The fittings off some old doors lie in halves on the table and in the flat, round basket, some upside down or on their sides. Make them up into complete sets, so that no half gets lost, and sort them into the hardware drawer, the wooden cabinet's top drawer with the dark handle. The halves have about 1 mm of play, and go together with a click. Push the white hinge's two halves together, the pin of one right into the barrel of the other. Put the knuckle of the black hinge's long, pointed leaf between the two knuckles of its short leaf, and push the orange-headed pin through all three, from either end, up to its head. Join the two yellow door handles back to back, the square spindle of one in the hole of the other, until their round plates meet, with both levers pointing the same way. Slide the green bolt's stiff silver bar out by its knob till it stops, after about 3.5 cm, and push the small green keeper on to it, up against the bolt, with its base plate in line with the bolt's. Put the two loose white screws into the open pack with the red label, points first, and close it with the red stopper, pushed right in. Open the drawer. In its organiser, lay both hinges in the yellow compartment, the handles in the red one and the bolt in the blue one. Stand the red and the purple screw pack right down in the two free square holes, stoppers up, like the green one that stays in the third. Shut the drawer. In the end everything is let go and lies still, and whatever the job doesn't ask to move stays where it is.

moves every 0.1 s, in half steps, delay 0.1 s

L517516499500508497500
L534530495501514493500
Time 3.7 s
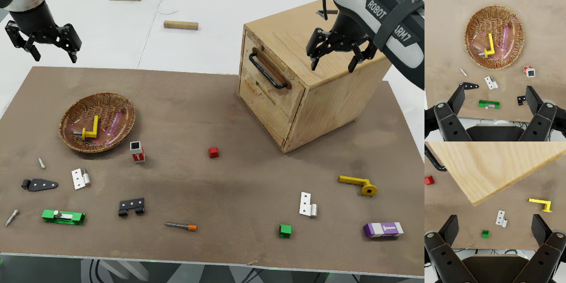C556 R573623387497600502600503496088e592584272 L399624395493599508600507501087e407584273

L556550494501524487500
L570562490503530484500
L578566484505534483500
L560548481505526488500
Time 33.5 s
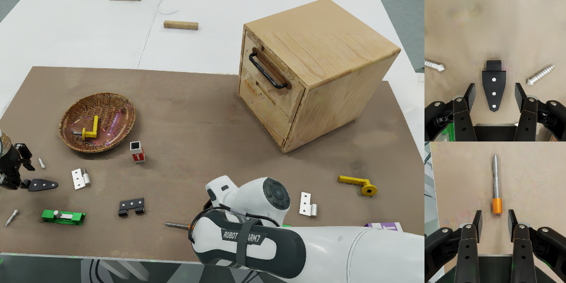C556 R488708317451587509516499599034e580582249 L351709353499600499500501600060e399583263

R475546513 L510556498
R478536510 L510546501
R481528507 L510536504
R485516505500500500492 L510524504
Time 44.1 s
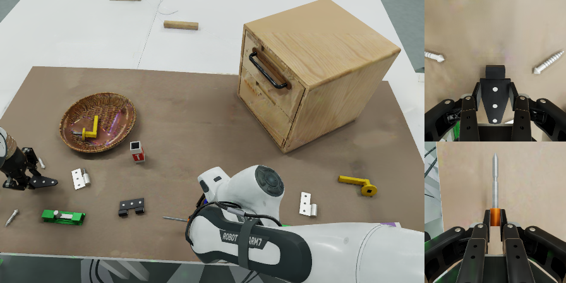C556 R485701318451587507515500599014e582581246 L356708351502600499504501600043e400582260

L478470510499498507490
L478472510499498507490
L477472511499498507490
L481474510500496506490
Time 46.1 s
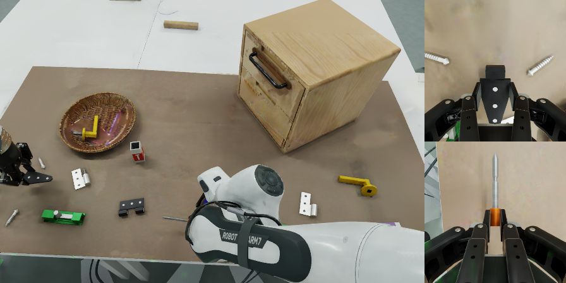C556 R485701319451587507513499599014e581582248 L354703352500600497505503600043e401582258

R478530558499478501490 L563446481491536495490
R478532558496478502490 L565448480493538496490
R475534561496476502490 L574456477494540495490
R472532558495474503490 L582466474493542493490
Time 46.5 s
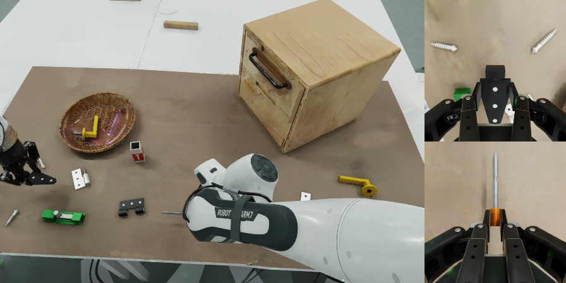C556 R482705327450586503503498600014e578583257 L363697349501600492520508598043e403582252

R471528554495474503490 L582476471493542493490
R469528544495476503490 L586484469492542491490
R467528537495478503490 L590488468492544491490
R466526529495480503490 L586490469494540489490
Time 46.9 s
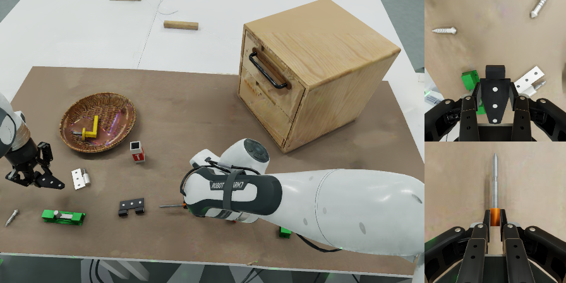C556 R479710335449586498492498600014e574586267 L375694345501599486538513591043e405582247

R468520517495484503490 L590492470494542489490
R471516509496486502490 L596494470493542486490
R475510502496488502490 L595496472495540485490
R477506496496492502490 L600500471495540482490
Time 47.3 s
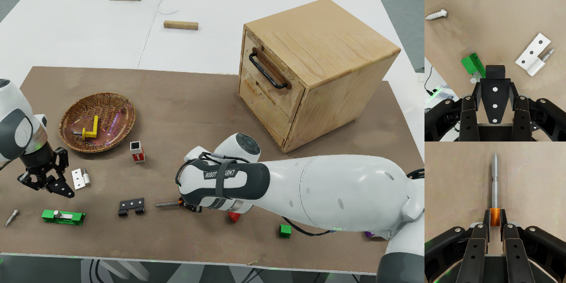C556 R475713338449586494486498599014e571589274 L387693340500598480555516582043e406582243

R475502492496494502490 L602502470493540481490
R478498489496496502490 L597502471493538481490
R477498487 L599504473493540481490
R477498487 L602506473494540479490
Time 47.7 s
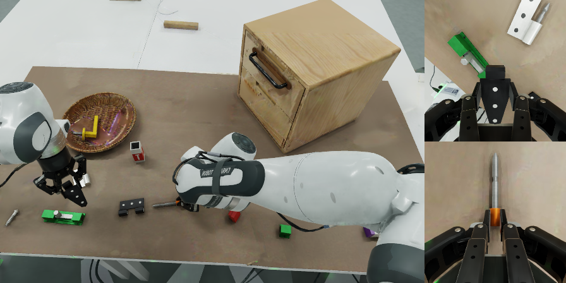C556 R473714338448585493485499599014e570590276 L400694335501597475569517570043e406582241

R478498489 L599506473494538479490
R482496490 L600510471493538478490
R487496491 L602512470493540478490
R488496492 L595514472493538478490
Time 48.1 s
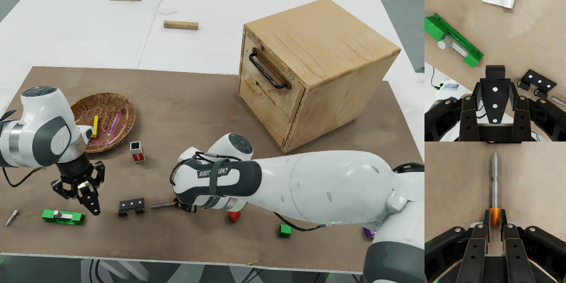C556 R471715338448585492484499599014e569590276 L413696331503596470582515556043e406582241

R490496491 L596520473491538476490
R491494492 L596524473491538476490
R493496493 L591528476491536476490
R495496493 L569522486493528481490
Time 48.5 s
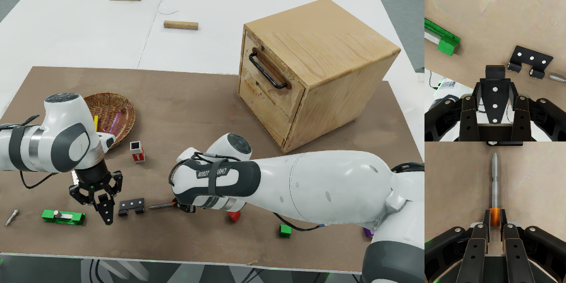C556 R470715337448585492483499599014e569591277 L425699326504594466591511540043e405582242

R495496493 L558526492495524482490
R497496495 L551528497495522482490
R500496497 L549530498496520480490
R501498499 L550532501497518482490
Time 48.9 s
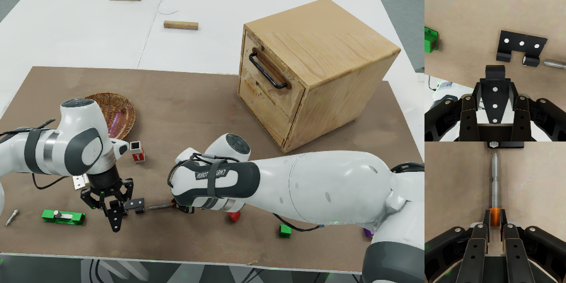C556 R470714337448585492484500599014e569591277 L430701323504592462595508530043e406582244

L544530504499516483490
L542526507500514484490
L535522509501510487490
L530522511501508487490
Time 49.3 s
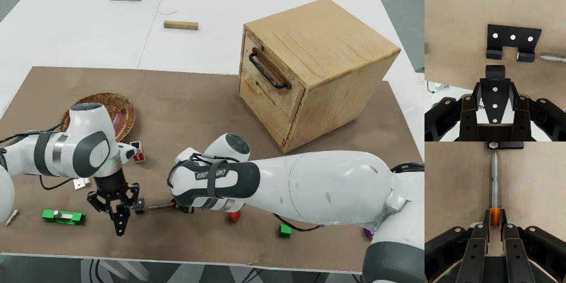C556 R470714337448585492484500599014e569591277 L433704322505591460597505525043e406582247

L529524512501510487490
L529526512502510486490
L529526512502510486490
L528520511502506489490
